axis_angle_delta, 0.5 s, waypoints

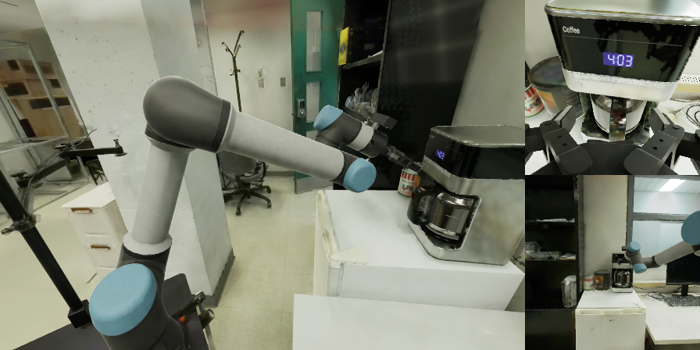R 778 -96 279, 72 -47 -51, -55 -84 1, 85. Camera 132 -419 527, 41 82 -39, 88 -47 -8

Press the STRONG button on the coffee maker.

position: -0.1 0.2 0.2; rotation: 0.17 -0.96 0.22 0.2; gripper: 8.5
